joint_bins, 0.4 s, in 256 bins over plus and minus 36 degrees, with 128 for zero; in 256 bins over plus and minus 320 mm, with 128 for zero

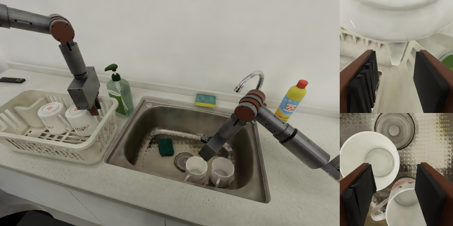R joints -32 83 40 -81 49 96 4, 561 -30 -41, 13 24 -96, 88 -47 0, 35. L joints -61 37 68 -108 61 -68 29, 535 422 120, 1 0 -100, 94 34 1, 28. Torso joints 436. Base. Head 15 42. Camera 148 22 536, 71 18 -68, 25 -97 0

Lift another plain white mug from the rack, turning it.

128 128 128 128 128 128 128 126 134 128 129 127 131 134 127 0 128 128 128 128 128 128
